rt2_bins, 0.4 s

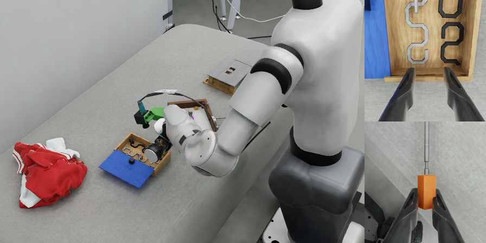R 124 -149 3, 49 36 -80, 70 -71 10, 12. L 268 173 37, 37 -7 -93, -2 -100 7, 24. Camera -232 934 895, 38 -67 -64, -87 -50 1

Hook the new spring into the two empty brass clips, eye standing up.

0 128 128 128 128 128 128 255 128 135 133 131 151 127 96
